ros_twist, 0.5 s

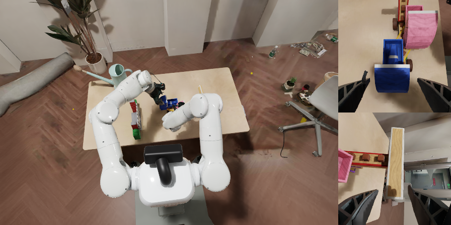R 454 -236 231, 57 -74 -37, 11 -38 92, 46. L 538 5 219, 4 -41 -91, -99 -10 0, 75. Camera -138 -21 1304, 46 -1 -89, -6 -100 -2

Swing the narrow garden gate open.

right_twist: {linear: {x: -0.013, y: 0.039, z: 0.008}, angular: {x: -0.10, y: 0.42, z: 0.21}}
right_gripper: {position: 0.047}
left_twist: {linear: {x: -0.049, y: 0.111, z: 0.034}, angular: {x: 0.15, y: -0.01, z: 0.01}}
left_gripper: {position: 0.076}
